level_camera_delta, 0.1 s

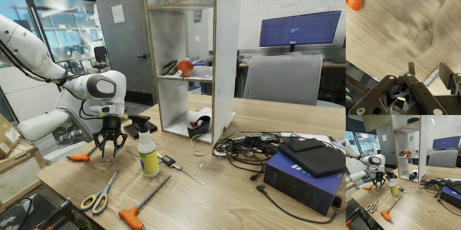R -304 426 578, -16 89 -43, 96 25 15, 38. Camera 486, -3 42 91, 100 8 0

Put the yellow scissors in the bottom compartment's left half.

R503494451477520488501
